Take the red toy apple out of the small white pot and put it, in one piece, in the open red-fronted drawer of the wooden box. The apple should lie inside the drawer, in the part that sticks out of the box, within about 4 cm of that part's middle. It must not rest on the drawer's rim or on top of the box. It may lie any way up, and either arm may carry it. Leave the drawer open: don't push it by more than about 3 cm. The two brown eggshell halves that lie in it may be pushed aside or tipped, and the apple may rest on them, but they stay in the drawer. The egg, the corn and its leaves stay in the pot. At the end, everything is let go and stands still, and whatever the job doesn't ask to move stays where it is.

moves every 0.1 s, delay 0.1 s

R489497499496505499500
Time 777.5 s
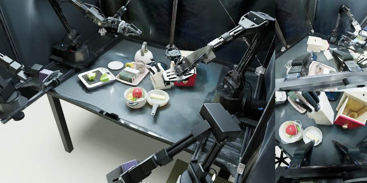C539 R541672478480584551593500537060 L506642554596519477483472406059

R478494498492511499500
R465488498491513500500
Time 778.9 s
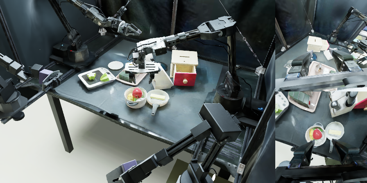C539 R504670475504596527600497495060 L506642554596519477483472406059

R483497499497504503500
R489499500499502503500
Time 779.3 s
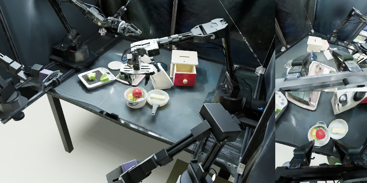C539 R501673475506597525600496491060 L506642554596519477483472406059

R493498500500500504500
R495498501
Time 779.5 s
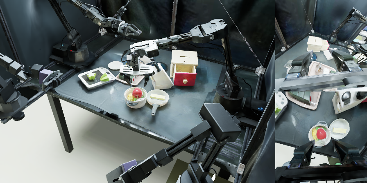C539 R500673475505597525600497491060 L506642554596519477483472406059

R497499500
R498499500
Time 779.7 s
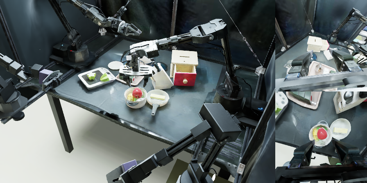C539 R500674475505597525600498491060 L506642554596519477483472406059

R497500500
R498498501
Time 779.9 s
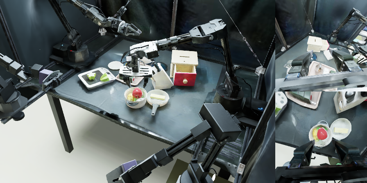C539 R500675475505597524600498491060 L506642554596519477483472406059

R498496501
R498494501
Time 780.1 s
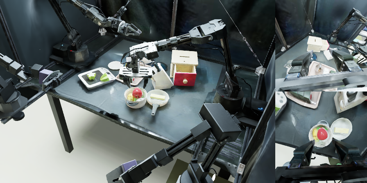C539 R499676475505597524600498491060 L506642554596519477483472406059

R498493501
R499494501
R499494501
R498493500
R498493500
R498493500
R498493501
R498493501
R498493501
R498493500
R498493500
R498493500
R498493501
R498493501
R498493501
R498493500
R498493500
R498493500
R498493501
R498493501
R498493501
R498493500
R498497504501495502500
R499501509502490502500
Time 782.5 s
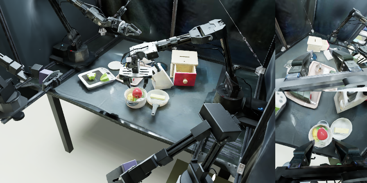C539 R500676475505597525600497492060 L506642554596519477483472406059

R498507508501492502500
R498509506501496503500
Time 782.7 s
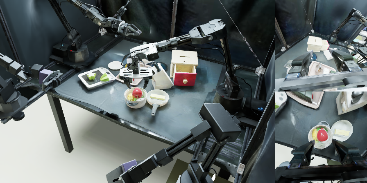C539 R500678476503597526600497498060 L506642554596519477483472406059

R498505502501498502500
R498505501
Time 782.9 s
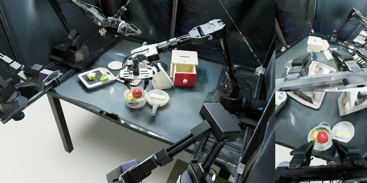C539 R500681477503596526600498500060 L506642554596519477483472406059

R498504501
R497504500
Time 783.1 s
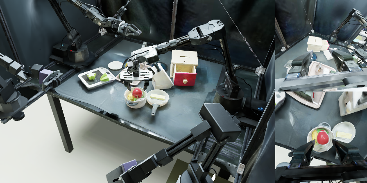C539 R500683477503596526600497500060 L506642554596519477483472406059

R497502500
R498500500
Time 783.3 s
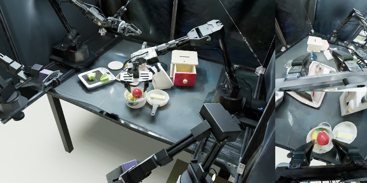C539 R500684477503596526600497500060 L506642554596519477483472406059

R498500501
R498500501
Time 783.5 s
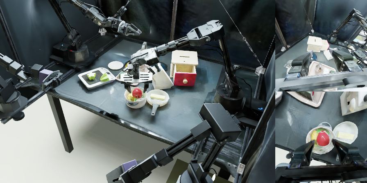C539 R500685477503596526600497500060 L506642554596519477483472406059

R497500501
R498498500
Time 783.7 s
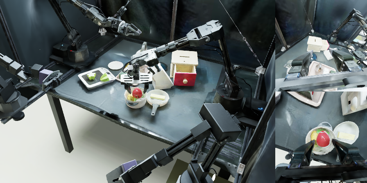C539 R500687477503596526600497500060 L506642554596519477483472406059

R498496501
R498495500
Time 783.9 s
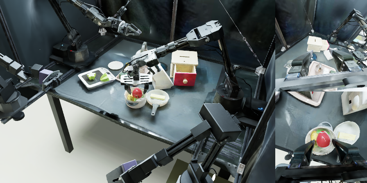C539 R500687477503596526600497500060 L506642554596519477483472406059

R498495500
R497494500
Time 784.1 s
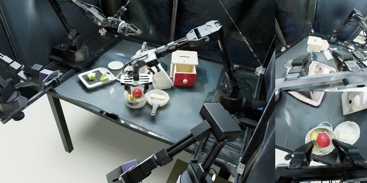C539 R500688477503596527600497500060 L506642554596519477483472406059

R498493501
R498493501
R498493501
R498493501
R498493501
R498493500
R498493500
R498493500
R498493501
R498493501
R498494500
R498494500
R498494500
R498496500
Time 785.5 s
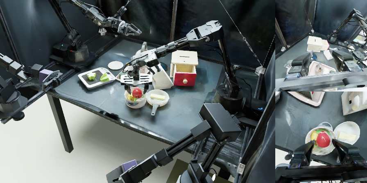C539 R500687477502596527600498500060 L506642554596519477483471406059

R499498500
hold
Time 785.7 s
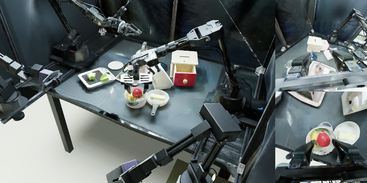C539 R499687477502596527600498500060 L506642554596519477483472406059

hold
R500499500500500501478
R500499500500500501478
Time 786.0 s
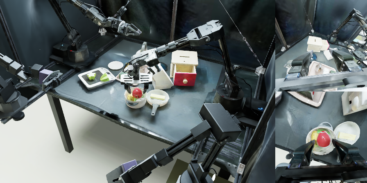C539 R499686477501596527600498500056 L506642554596519477483471406059

R500500500500500500487
R500500500500500500488
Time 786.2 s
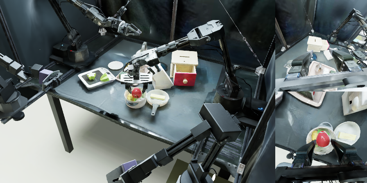C539 R499686477501596527600499500051 L506642554596519477483471406059

R500500500500500500488
hold
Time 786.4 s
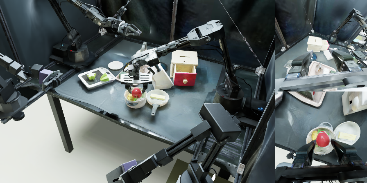C539 R499686477501596527600499500051 L506642554596519477483471406059

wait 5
R500489500
R500478500
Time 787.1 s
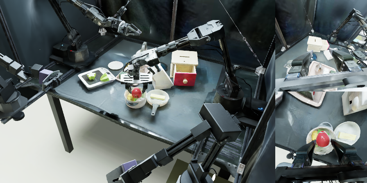C539 R499686477501596527600499500051 L506642554596519477483471406059

R503459500498501500490
R505445500496501501490
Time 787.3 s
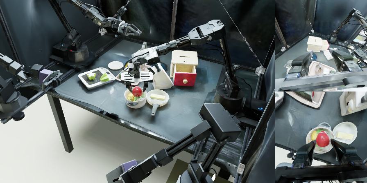C539 R500682477502596526600498500051 L506642554596519477483471406059

R520445503495501502490
R533452505495501502490
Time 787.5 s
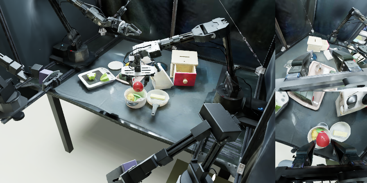C539 R503670477501597523600499499051 L506642554596519477483471406059

R540469506495501501490
R542485505495501499490
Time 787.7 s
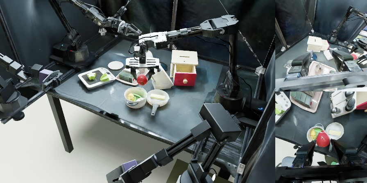C539 R508664478500598521600500499051 L506642554596519477483471406059

R541494505496501499490
R540497507496501499490
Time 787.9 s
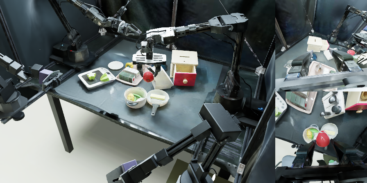C539 R515661479500598519600500498051 L506642554596519477483471406059

R540498508496500499490
R539499509496500499490
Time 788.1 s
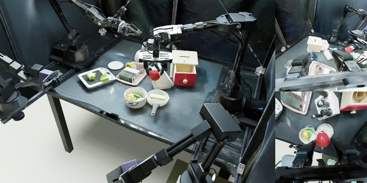C539 R524659480500599516600501498050 L506642554596519477483471406059

R538500512496501499490
R537501515496501499490
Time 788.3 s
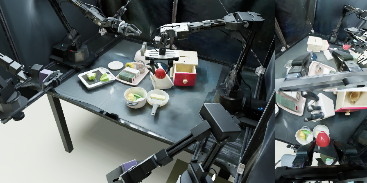C539 R531658482499599514600501497050 L506642554596519477483471406059

R536502516496501499490
R534503521496501498490
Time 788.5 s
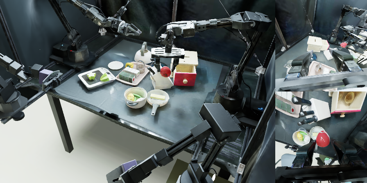C539 R538658485499599512600502497050 L506642554596519477483471406059

R532503524495501498490
R531504525495501498490
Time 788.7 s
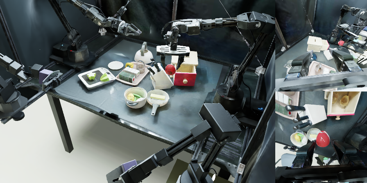C539 R542657488499599511600502497050 L506642554596519477483471406059

R529505527495501498490
R527506528495501498490
